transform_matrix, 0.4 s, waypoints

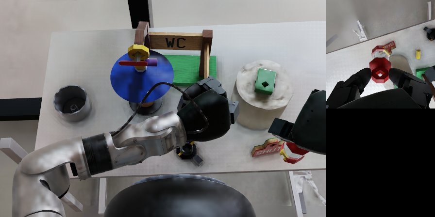R 227 -204 201, 25 -7 -97, 28 96 0, 28, tips -14 68 131, -15 104 129, -50 44 61. L 331 -54 144, 71 2 -70, -2 -100 -4, 22, tips 26 71 121, 30 100 126, 53 42 46. Camera -8 5 766, 46 3 -89, 1 -100 -3
right matrix: -0.927 0.281 0.248 0.227 0.271 0.960 -0.072 -0.204 -0.258 0.001 -0.966 0.201; gripper: 0.028; thumb: -0.014 0.068 0.131; index: -0.015 0.104 0.129; middle: -0.050 0.044 0.061
left matrix: 0.703 -0.017 0.711 0.331 -0.040 -0.999 0.016 -0.054 0.710 -0.040 -0.703 0.144; gripper: 0.022; thumb: 0.026 0.071 0.121; index: 0.030 0.100 0.126; middle: 0.053 0.042 0.046

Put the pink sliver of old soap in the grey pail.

right matrix: -0.927 0.282 0.248 0.227 0.272 0.960 -0.073 -0.204 -0.259 0.000 -0.966 0.201; gripper: 0.000; index: -0.015 0.105 0.129
left matrix: 0.721 0.021 0.692 0.299 0.005 -1.000 0.025 -0.042 0.693 -0.015 -0.721 0.144; gripper: 0.000
